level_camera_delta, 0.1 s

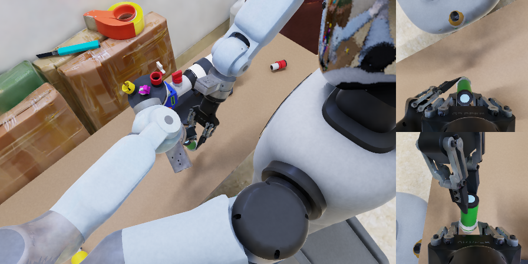R -15 847 466, -33 87 -37, -73 1 68, 37. L -31 801 446, 17 90 41, -90 31 -31, 30. Camera 1415, 0 86 51, 100 0 0

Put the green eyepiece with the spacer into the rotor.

R498493498500500500463 L500500500500500500470
